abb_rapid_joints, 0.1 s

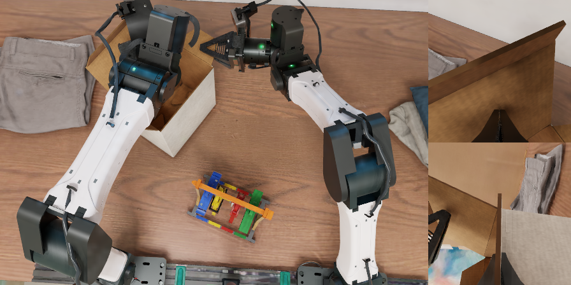R joints 21 133 96 21 -66 66, 483 87 209, 7 99 -11, 17 -12 -98, 3. L joints -18 96 87 -35 -35 -29, 458 211 281, 73 38 -57, 46 -89 -1, 0. Camera 48 39 921, 29 2 -96, 6 -100 0
T_ROB_R: MoveAbsJ [20.6,132.8,96.5,21.2,-65.7,66.3], vmax, fine, tool0;
T_ROB_R: g_MoveTo 3.3;
T_ROB_L: MoveAbsJ [-17.5,96.2,86.7,-35.1,-34.8,-29.3], vmax, fine, tool0;
T_ROB_L: g_MoveTo 0.0;

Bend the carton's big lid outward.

T_ROB_R: g_MoveTo 0.0;
T_ROB_L: MoveAbsJ [-16.1,97.3,87.0,-33.6,-35.6,-28.4], vmax, fine, tool0;
